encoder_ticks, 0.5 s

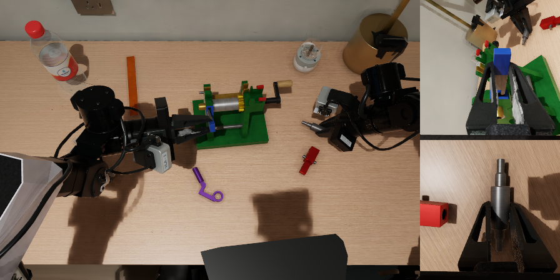R joints 5 109 -57 12 23 -48, 360 -235 14, 27 42 -87, 84 -55 -1, 18. L joints -22 111 -46 -53 -61 71, 334 38 167, 9 -99 -9, -63 2 -77, 14. Camera 100 56 683, 37 -4 -93, -12 -99 0
2109,3290,1395,2187,2309,1498,18,1795,3312,1523,1447,1358,2850,14

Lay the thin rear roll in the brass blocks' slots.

2109,3290,1395,2187,2309,1498,0,1798,3330,1511,1444,1354,2852,0
